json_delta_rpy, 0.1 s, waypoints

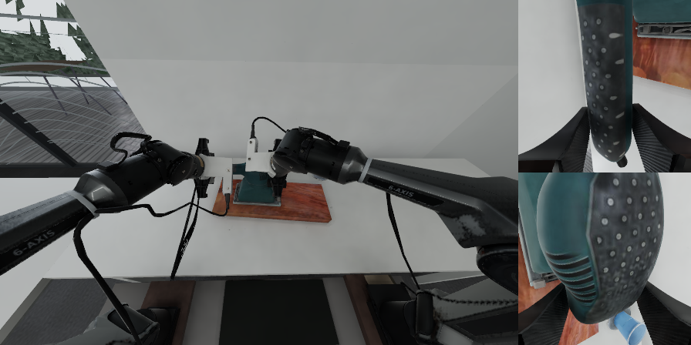R 358 -9 180, 55 2 -84, 84 -5 55, 63. L 363 200 188, 66 -4 -75, -75 0 -66, 37. Camera 32 55 526, 68 -3 -73, -2 -100 2

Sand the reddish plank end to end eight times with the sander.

{"right": {"position": {"x": -8.6, "y": -59.6, "z": -1.2}, "rotation": {"roll": 0.7, "pitch": 0.3, "yaw": -0.5}, "grip": 0.26}, "left": {"position": {"x": -3.3, "y": -46.7, "z": 2.6}, "rotation": {"roll": 1.5, "pitch": 0.5, "yaw": 0.9}, "grip": 0.00}}
